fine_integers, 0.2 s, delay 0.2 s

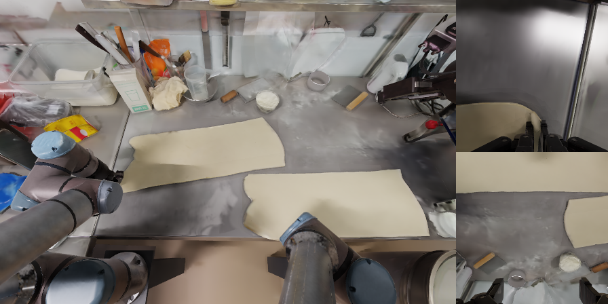R 373 -379 427, 50 1 -87, -2 100 -1, 88. L 306 425 24, 0 -1 -100, -17 98 -1, 10. Camera 70 3 753, 46 -1 -89, 0 -100 1
37330,-37898,42686,-329,26205,-14,8759,30564,42538,2441,2756,-31292,144,1035

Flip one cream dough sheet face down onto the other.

36890,-38465,42688,213,26302,-45,6021,30534,42697,2373,2760,-31296,92,5080
